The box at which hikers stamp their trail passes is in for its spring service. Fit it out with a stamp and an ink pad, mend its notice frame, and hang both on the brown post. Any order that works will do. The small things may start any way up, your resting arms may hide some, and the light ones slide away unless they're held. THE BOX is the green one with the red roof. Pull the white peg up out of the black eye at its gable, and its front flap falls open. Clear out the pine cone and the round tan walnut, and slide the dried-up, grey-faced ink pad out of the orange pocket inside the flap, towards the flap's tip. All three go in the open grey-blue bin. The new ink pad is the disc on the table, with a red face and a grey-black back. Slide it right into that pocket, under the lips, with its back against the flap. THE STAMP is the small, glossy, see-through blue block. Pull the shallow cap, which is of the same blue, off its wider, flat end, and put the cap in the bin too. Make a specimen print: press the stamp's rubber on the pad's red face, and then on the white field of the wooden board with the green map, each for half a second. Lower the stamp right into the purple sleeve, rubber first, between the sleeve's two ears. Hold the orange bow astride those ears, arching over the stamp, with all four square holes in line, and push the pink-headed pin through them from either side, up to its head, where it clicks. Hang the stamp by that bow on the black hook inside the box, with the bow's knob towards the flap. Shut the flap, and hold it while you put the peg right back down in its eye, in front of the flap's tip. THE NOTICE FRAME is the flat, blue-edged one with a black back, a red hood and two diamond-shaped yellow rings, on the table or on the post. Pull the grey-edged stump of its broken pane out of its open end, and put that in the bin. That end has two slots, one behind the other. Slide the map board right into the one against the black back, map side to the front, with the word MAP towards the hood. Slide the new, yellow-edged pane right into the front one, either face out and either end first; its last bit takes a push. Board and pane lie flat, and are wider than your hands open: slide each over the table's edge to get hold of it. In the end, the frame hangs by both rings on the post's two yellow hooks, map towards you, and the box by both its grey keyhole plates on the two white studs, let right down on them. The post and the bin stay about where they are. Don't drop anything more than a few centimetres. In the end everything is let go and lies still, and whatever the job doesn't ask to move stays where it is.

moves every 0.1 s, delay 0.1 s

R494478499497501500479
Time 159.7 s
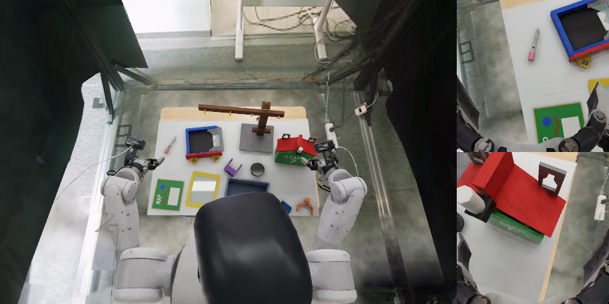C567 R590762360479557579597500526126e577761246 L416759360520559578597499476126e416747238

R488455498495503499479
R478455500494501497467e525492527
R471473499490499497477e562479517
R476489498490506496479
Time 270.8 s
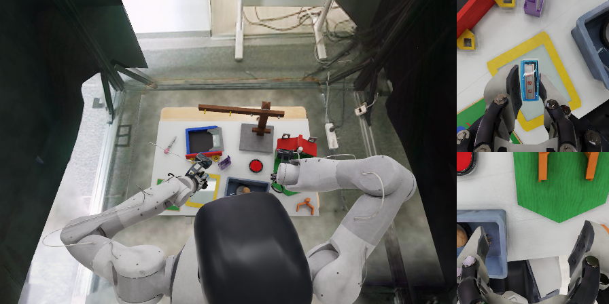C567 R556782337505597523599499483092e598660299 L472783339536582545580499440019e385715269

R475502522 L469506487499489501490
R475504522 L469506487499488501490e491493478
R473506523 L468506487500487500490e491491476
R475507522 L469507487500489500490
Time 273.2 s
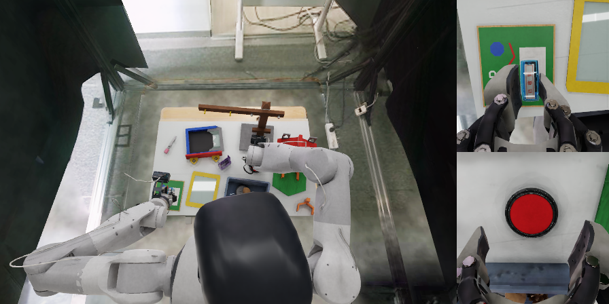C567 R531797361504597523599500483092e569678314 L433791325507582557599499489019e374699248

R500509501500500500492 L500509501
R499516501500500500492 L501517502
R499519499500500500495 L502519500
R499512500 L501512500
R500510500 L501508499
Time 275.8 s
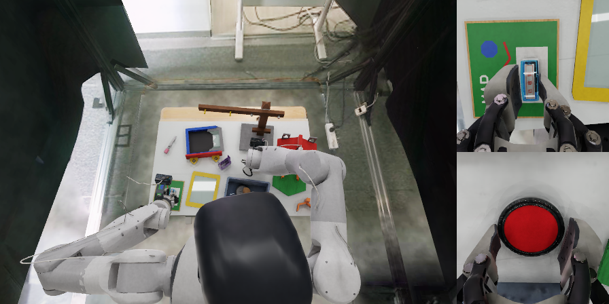C567 R531806361505597524598500483067e568684315 L434799325507582557599499489019e376706248

R504458488 L521467519502509500490
R507469481 L526477522502511500490
R508478474 L527484519501511499490
R513480476 L528486518501511499490
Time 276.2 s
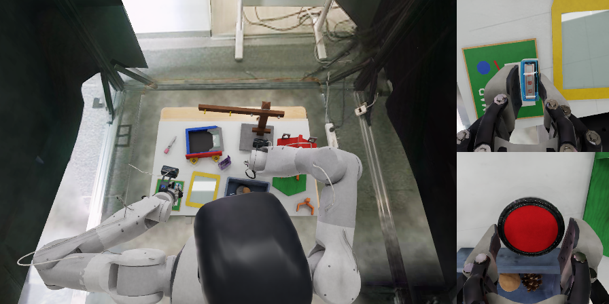C567 R532794355505597524598500483067e574674312 L441790330513582556598499478019e376704251

R518483476500499500490 L528486520500512500490
R520486477 L527487519500511500490
R523491478 L526488520501511500490
R527494479 L528490519501512500490
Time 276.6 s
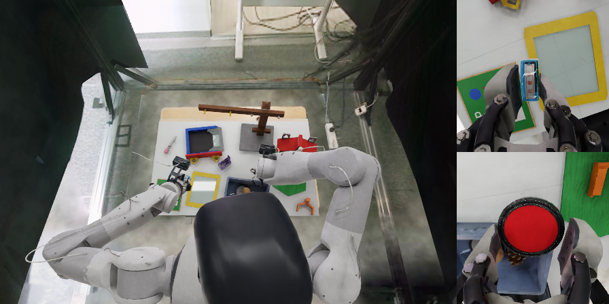C567 R539787344504597524599500484067e583665308 L453784337524582552592499460019e379710259

R528495480500499500490 L526490519501511500490e512517517
R529497481 L526492519500511500490e514517518
R531499482 L527493521500511500490
R530500483 L526493521501511500490
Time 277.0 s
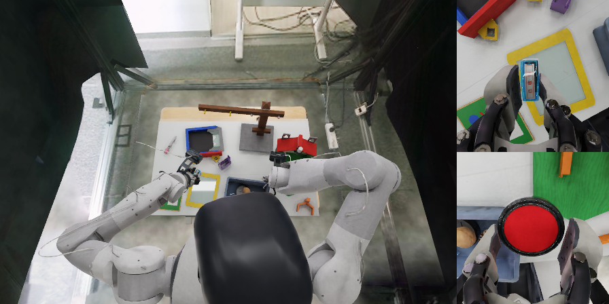C567 R549786336504597524599500485067e591662304 L463782342531583547585498447019e384715265

R530506488e524502488 L527496519501511500490
R531511492e523506490 L527498519500511500490
R529512493499500500490 L525499517500511500490
R517507495 L513499511500506500490
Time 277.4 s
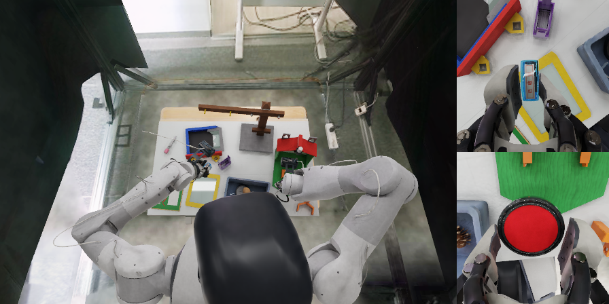C567 R561788330504597524599500485067e600662299 L474780350539582542575498433019e391720274

R510508504 L510500508500504501490
R506511510 L512500508500505501490
R507512509 L514499508500506500490
R505510508 L510500507500505500490
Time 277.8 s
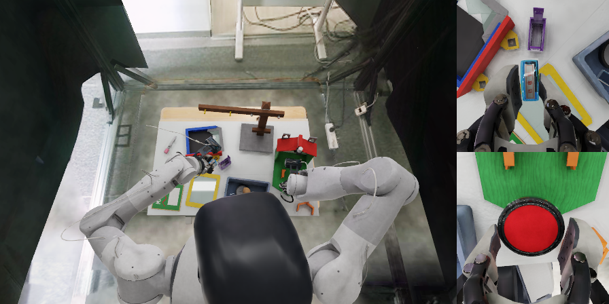C567 R566793331503597523599500485067e601665299 L481779354543582538568499426019e395721280

R504508507 L508500505500503500490
R503506506 L506500504500502500490
R503505505 L506500503500503500490
R503505505 L506501503
